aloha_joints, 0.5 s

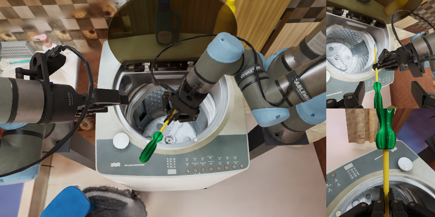R joints 14 -80 -141 -18 99 -42, -20 -6 152, -28 48 -83, 56 78 26, 9. L joints -177 -44 -133 -51 103 -83, -51 121 352, 29 -64 -71, -8 -75 65, 78. Camera -274 5 824, 40 1 -92, -3 -100 -2
[-3.088, -0.773, -2.320, -0.894, 1.802, -1.455, 0.89, 0.245, -1.391, -2.464, -0.313, 1.720, -0.733, 0.10]

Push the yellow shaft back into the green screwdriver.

[-3.088, -0.773, -2.320, -0.894, 1.802, -1.455, 0.89, 0.363, -1.504, -2.396, -0.461, 1.642, -1.277, 0.00]
